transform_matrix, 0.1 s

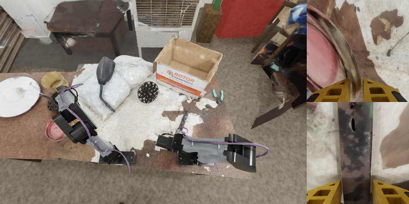R 66 -107 61, 15 -6 -99, -39 -92 0, 29. L 195 510 142, -31 38 -87, 52 -70 -48, 9. Camera -88 16 950, 46 1 -89, 1 -100 0
right matrix: 0.907 -0.393 0.154 0.066 -0.388 -0.919 -0.063 -0.107 0.166 -0.003 -0.986 0.061; gripper: 0.029
left matrix: 0.797 0.521 -0.305 0.195 0.603 -0.703 0.376 0.510 -0.019 -0.484 -0.875 0.142; gripper: 0.009

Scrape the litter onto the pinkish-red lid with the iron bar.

right matrix: 0.901 -0.393 0.182 0.070 -0.384 -0.920 -0.085 -0.114 0.200 0.007 -0.980 0.063; gripper: 0.000
left matrix: 0.797 0.516 -0.315 0.192 0.604 -0.696 0.388 0.511 -0.019 -0.499 -0.866 0.145; gripper: 0.000
